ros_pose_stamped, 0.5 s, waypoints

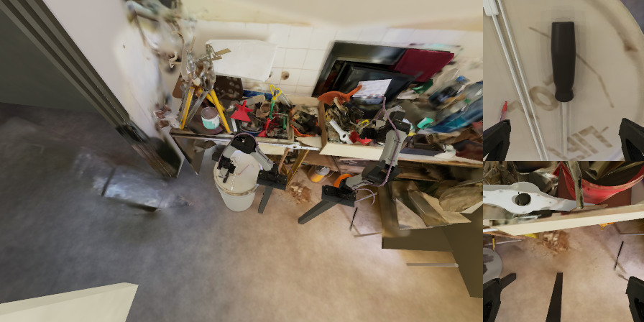R 277 -275 306, 46 0 -89, 0 -100 0, 90. L 24 589 -96, 1 5 -100, 7 100 5, 81. Camera -561 309 1149, 49 13 -86, 26 -97 0
right_pose: {position: {x: 0.2768, y: -0.2753, z: 0.3063}, orientation: {x: -0.971, y: 0.001, z: -0.238, w: 0.001}}
right_gripper: {position: 0.0896}
left_pose: {position: {x: 0.0240, y: 0.5890, z: -0.0958}, orientation: {x: 0.035, y: 0.999, z: 0.024, w: 0.003}}
left_gripper: {position: 0.0812}

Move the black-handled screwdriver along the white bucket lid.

right_pose: {position: {x: 0.2767, y: -0.2752, z: 0.3063}, orientation: {x: -0.971, y: 0.001, z: -0.238, w: 0.002}}
left_pose: {position: {x: 0.0310, y: 0.5775, z: -0.0571}, orientation: {x: 0.031, y: 0.999, z: 0.014, w: 0.005}}
left_gripper: {position: 0.0893}
